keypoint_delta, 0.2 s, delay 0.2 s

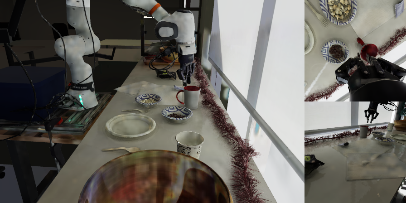R 178 327 1085, 11 99 10, 64 -15 75, 30. Camera 477, 0 37 93, 100 0 0

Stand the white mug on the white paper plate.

R510498504488499494489504494
